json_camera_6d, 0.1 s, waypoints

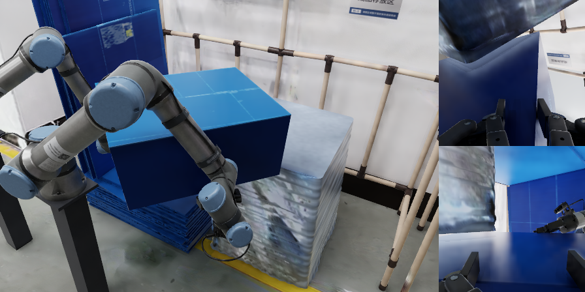R -18 158 1303, -25 -30 92, -96 16 -21, 87. L -240 -69 1640, 97 -23 -8, -13 -78 62, 36. Camera 1463, 1 -84 -54
{"right": {"position": [-0.018, 0.158, 1.303], "rotation": [0.080, 0.940, 0.331, -0.964, 0.157, -0.213], "gripper": 0.087}, "left": {"position": [-0.240, -0.069, 1.640], "rotation": [0.205, 0.587, 0.783, -0.127, -0.777, 0.616], "gripper": 0.036}}

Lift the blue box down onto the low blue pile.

{"right": {"position": [-0.026, 0.154, 1.304], "rotation": [0.096, 0.936, 0.337, -0.950, 0.188, -0.251], "gripper": 0.087}, "left": {"position": [-0.265, -0.073, 1.626], "rotation": [0.222, 0.575, 0.787, -0.138, -0.781, 0.609], "gripper": 0.036}}
